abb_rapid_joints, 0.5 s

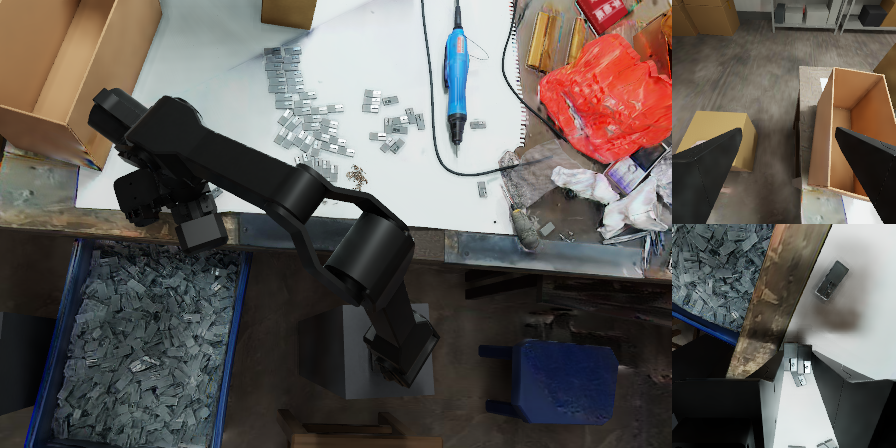R joints 53 118 85 -59 0 -56, 228 -11 28, -1 -2 -100, 94 33 -2, 21. L joints 0 69 74 -44 0 1, 350 307 291, 77 0 -64, -1 -100 -1, 85. Camera 16 -80 803, 22 -18 -96, -3 -98 18
T_ROB_R: MoveAbsJ [53.0,118.1,85.1,-58.5,0.3,-56.2], vmax, fine, tool0;
T_ROB_R: g_MoveTo 21.0;
T_ROB_L: MoveAbsJ [-0.2,69.0,73.7,-44.0,0.0,0.8], vmax, fine, tool0;
T_ROB_L: g_MoveTo 85.4;

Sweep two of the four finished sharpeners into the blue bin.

T_ROB_R: MoveAbsJ [69.4,110.5,75.0,-56.1,0.2,-50.3], vmax, fine, tool0;
T_ROB_R: g_MoveTo 15.0;
